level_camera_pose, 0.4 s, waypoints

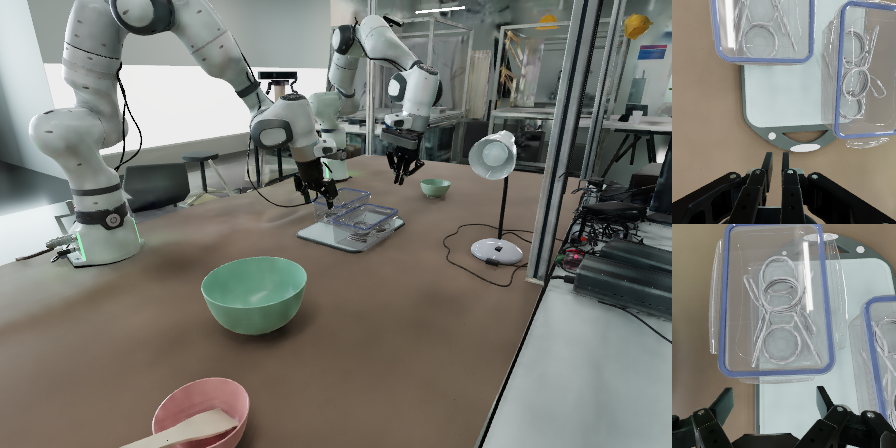R -54 385 1177, 18 95 25, 81 0 -59, 88. L 207 325 1257, -17 98 12, -80 -21 57, 13. Camera 465, 0 36 93, 100 1 0
R487596544518595525581500441088 L552581564483598512420479557013

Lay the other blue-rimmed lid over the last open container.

R488600545518595525581500441088 L552581564483598512420479557014
